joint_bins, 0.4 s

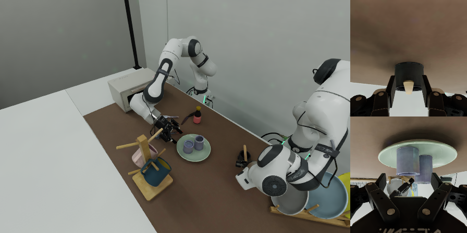R joints 0 36 16 -92 49 107 57, 576 -67 84, -34 76 -55, -92 -40 1, 81. L joints -6 15 -3 -119 -25 96 -26, 404 273 48, -59 -39 -70, 55 -83 0, 40. Camera 993 370 787, -49 -56 -66, -75 66 0

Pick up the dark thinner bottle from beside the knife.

116 113 127 98 111 89 88 237 128 128 128 128 128 128 128 116
